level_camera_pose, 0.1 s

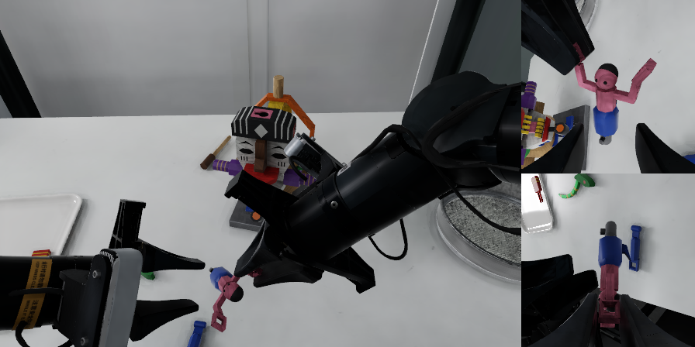R -9 302 211, -65 76 3, 75 64 -18, 14. L -81 331 211, 80 50 35, -15 72 -68, 37. Camera 470, -1 65 76, 100 1 0
R498575303435576503575564482014 L480583303580550535485572432037

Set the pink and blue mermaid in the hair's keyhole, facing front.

R498576303435576503575564482000 L483584305580549535485572432037
